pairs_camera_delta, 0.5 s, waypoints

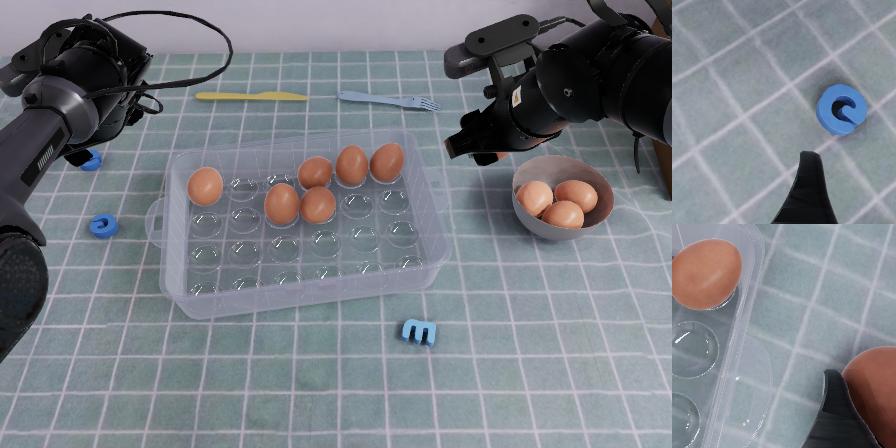R 174 -96 610, -5 7 100, 93 -37 8, 44. L -307 -108 686, -45 19 87, 59 -67 45, 55. Camera 543, -2 -61 -79

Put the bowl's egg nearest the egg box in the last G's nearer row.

R: position x=-145 y=+24 z=+0 rotation rx=-7.8 ry=-14.3 rz=-32.2 grip=-5 | L: position x=+0 y=+0 z=+0 rotation rx=+0.0 ry=+0.0 rz=+0.0 grip=-1
